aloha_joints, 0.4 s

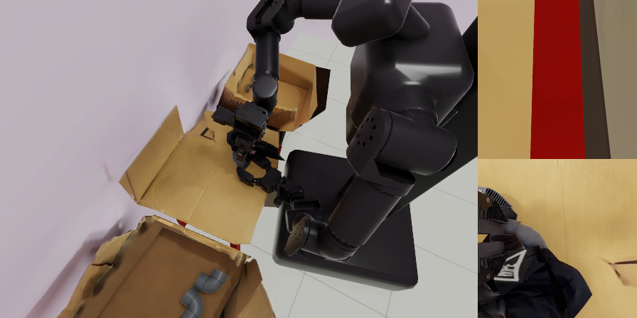R joints -78 -18 113 -110 -157 -28 -72, 323 15 165, 9 -6 -99, -30 -95 3, 9. L joints -18 30 -95 -67 -156 48 -47, 324 13 113, 87 -47 -11, 48 88 1, 58. Camera 231 543 1031, 11 -51 -86, -98 -21 0
[-0.308, 0.518, -1.655, -1.165, -2.726, 0.832, -0.826, 0.70, -1.360, -0.319, 1.966, -1.918, -2.741, -0.481, -1.260, 0.11]

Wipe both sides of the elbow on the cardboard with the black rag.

[-0.308, 0.518, -1.656, -1.168, -2.727, 0.836, -0.828, 0.20, -1.346, -0.310, 1.978, -1.928, -2.718, -0.541, -1.268, 0.00]
